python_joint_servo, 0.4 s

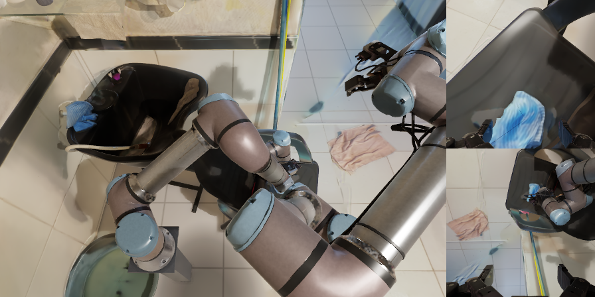R joints 45 -125 111 -93 -71 -41, 373 -368 1119, 45 2 -90, 1 100 2, 88. L joints 29 -29 92 -158 -104 -87, 390 -246 489, -16 -19 -97, -45 89 -10, 88. Camera -189 37 1689, 54 2 -84, 1 -100 -2
right.servo_j([0.784, -2.190, 1.930, -1.630, -1.240, -0.711])
right.gripper.move(0.088)
left.servo_j([0.510, -0.506, 1.605, -2.754, -1.814, -1.522])
left.gripper.move(0.088)

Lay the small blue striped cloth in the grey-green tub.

left.servo_j([0.504, -0.491, 1.596, -2.746, -1.808, -1.418])
left.gripper.move(0.087)
